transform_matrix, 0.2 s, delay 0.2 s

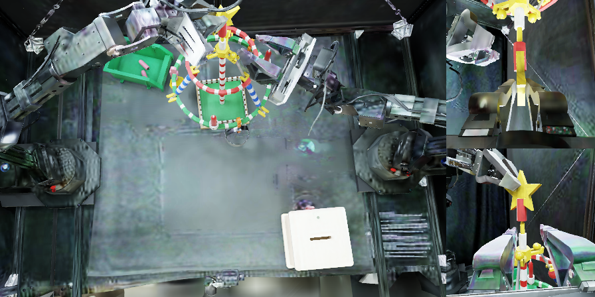R 174 -64 409, 44 83 34, 88 -48 4, 28. L 201 10 480, 45 -75 -49, 86 51 1, 9. Camera -165 19 1052, 21 -1 -98, -4 -100 0
right matrix: -0.197 0.878 0.436 0.174 -0.277 -0.477 0.834 -0.064 0.940 0.044 0.337 0.409; gripper: 0.028
left matrix: -0.241 0.860 0.449 0.201 0.428 0.510 -0.746 0.010 -0.871 0.012 -0.491 0.480; gripper: 0.009

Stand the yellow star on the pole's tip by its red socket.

right matrix: -0.196 0.878 0.436 0.174 -0.278 -0.476 0.834 -0.064 0.940 0.043 0.337 0.409; gripper: 0.029
left matrix: -0.246 0.858 0.451 0.201 0.423 0.514 -0.746 0.009 -0.872 0.007 -0.489 0.472; gripper: 0.000
